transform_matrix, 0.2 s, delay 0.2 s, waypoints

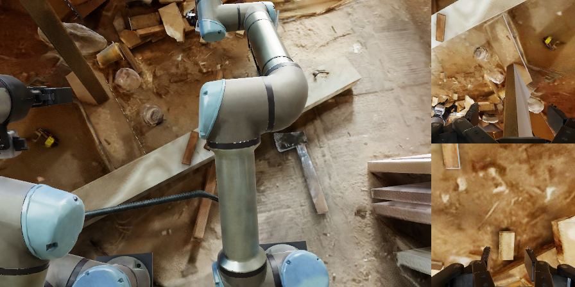R 865 -54 87, 22 2 -98, 23 97 7, 46. L 381 293 512, 50 0 -87, -1 100 0, 87. Camera 75 -1 1067, 32 -6 -95, -7 -100 4
right matrix: -0.948 0.233 0.219 0.865 0.243 0.970 0.019 -0.054 -0.208 0.071 -0.975 0.087; gripper: 0.046
left matrix: -0.868 -0.007 0.496 0.381 -0.007 1.000 0.002 0.293 -0.496 -0.002 -0.868 0.512; gripper: 0.087

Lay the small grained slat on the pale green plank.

right matrix: -0.948 0.233 0.218 0.875 0.242 0.970 0.019 -0.052 -0.207 0.071 -0.976 0.044
